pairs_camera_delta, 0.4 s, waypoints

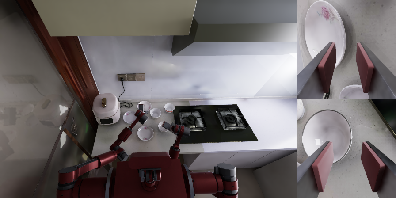R 186 267 1225, -1 21 98, 86 50 -10, 34. L -50 136 1389, 14 7 99, 2 100 -7, 24. Camera 1201, 1 -66 -75

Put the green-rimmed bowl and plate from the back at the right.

R: position x=+8 y=+12 z=+50 rotation rx=+0.4 ry=+0.1 rz=+0.0 grip=+1 | L: position x=+7 y=-2 z=+39 rotation rx=-0.1 ry=-0.1 rz=+0.0 grip=+1
